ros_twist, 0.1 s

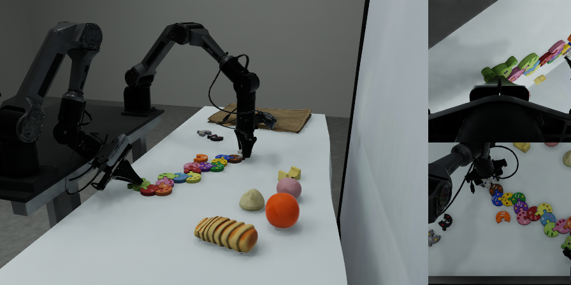R 186 -120 23, 76 22 -61, 21 80 56, 0. L 424 159 30, 0 0 -100, -39 92 0, 49. Camera 627 -930 459, -25 91 -34, 96 27 0

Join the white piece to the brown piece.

right_twist: {linear: {x: 0.000, y: 0.000, z: 0.000}, angular: {x: 0.00, y: 0.00, z: 0.00}}
right_gripper: {position: 0.000}
left_twist: {linear: {x: 0.000, y: 0.000, z: 0.000}, angular: {x: 0.00, y: 0.00, z: 0.00}}
left_gripper: {position: 0.006}
